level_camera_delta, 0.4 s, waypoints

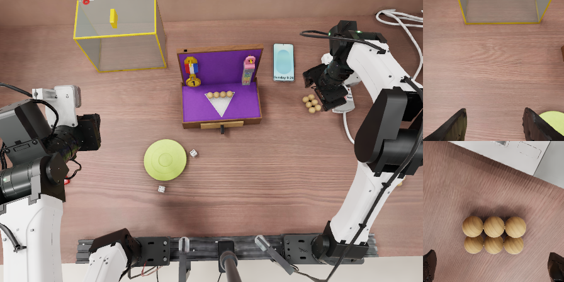R 314 733 373, -1 100 0, 39 0 -92, 82. L -285 557 228, -3 72 70, 100 0 5, 43. Camera 785, -1 95 30, 100 1 0

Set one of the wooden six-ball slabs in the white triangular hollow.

R502521498499498498499 L500500500500500500501
